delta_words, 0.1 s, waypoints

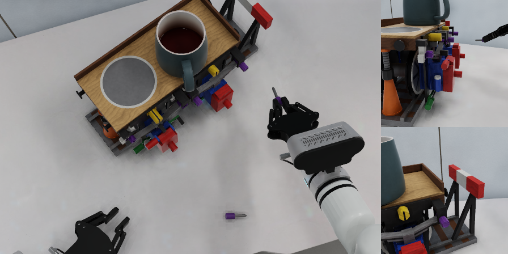R 158 817 295, -25 49 83, 96 2 28, 10. L -127 879 104, 61 33 72, 76 1 -65, 20. Camera 922, 0 96 30, 100 0 0

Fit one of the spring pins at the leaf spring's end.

R left 33 up 22 near 34 tipaway 3 ccw 9 close 10 L right 0 tipaway 0 close 1
